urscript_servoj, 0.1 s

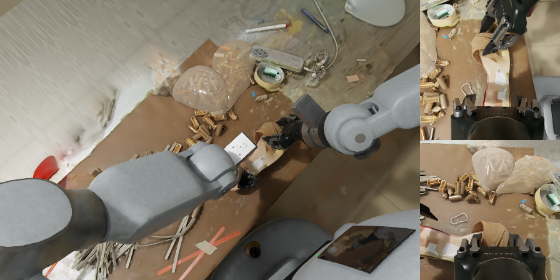R joints -12 29 -73 128 100 -13 59, 346 -171 79, 46 9 -88, 21 -98 1, 52. L joints -31 -71 108 -110 -88 23 -4, 316 -51 88, 2 -40 -92, -100 -4 0, 69. Camera 187 157 1018, 24 -19 -95, -62 -78 0
servoj([-0.2163, 0.5042, -1.2671, 2.2314, 1.7500, -0.2186, 1.0325]) # right
rq_move(125) # right
servoj([-0.5344, -1.2342, 1.8800, -1.9252, -1.5275, 0.3971, -0.0765]) # left
rq_move(82) # left

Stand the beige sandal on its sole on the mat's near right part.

servoj([-0.3069, 0.4794, -1.2642, 2.2210, 1.6611, -0.1991, 1.0167]) # right
rq_move(227) # right
rq_move(80) # left
